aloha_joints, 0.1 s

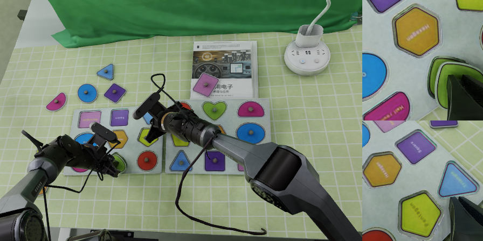R joints 54 138 -107 -2 24 1, 365 193 25, 38 51 -77, 80 -59 0, 4. L joints 15 81 -33 -20 40 62, 227 306 34, 17 -20 -96, -53 -84 8, 12. Camera 1 -5 837, 41 13 -90, 6 -99 -12
[0.262, 1.410, -0.573, -0.346, 0.701, 1.079, 0.12, 0.937, 2.400, -1.862, -0.029, 0.411, 0.012, 0.05]

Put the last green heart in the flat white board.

[0.268, 1.406, -0.582, -0.353, 0.699, 1.089, 0.08, 0.934, 2.408, -1.856, -0.022, 0.423, 0.015, 0.04]
